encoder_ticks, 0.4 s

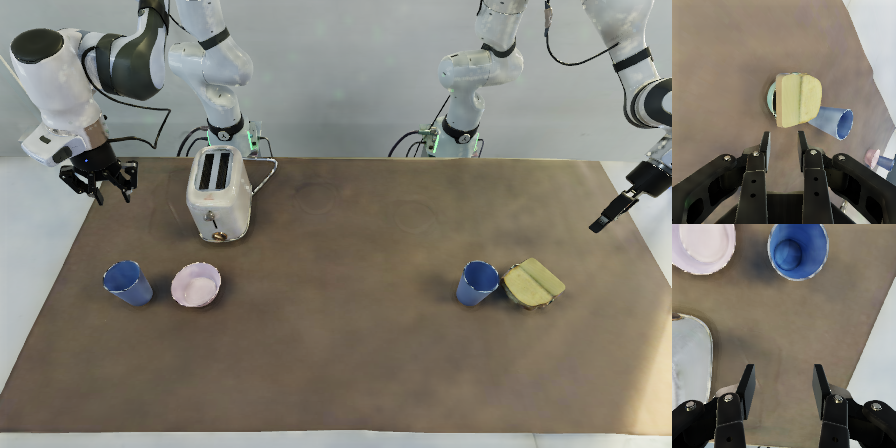R joints -14 -6 4 -116 -6 112 -20, 530 -509 250, 4 -12 -99, 25 -96 12, 49. L joints 7 3 20 -120 -46 116 20, 550 568 183, 36 -53 -77, 43 -64 64, 30. Camera 1047 -36 891, -58 1 -82, 0 100 1
1892,1980,2095,728,1977,3328,1815,49,2124,2079,2280,686,1527,3364,2271,30

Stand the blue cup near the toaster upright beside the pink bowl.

done
